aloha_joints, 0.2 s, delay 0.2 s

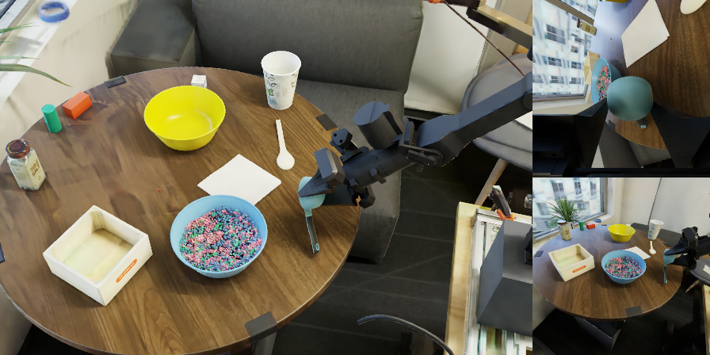R joints 1 96 45 14 -18 62, 436 60 90, 76 32 -56, -40 -45 -80, 54. Camera 319 749 928, 19 -64 -75, -96 -28 0
[0.012, 1.673, 0.792, 0.252, -0.315, 1.085, 0.63]

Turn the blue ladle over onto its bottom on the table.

[0.001, 1.723, 0.594, 0.798, -0.299, 0.999, 0.16]
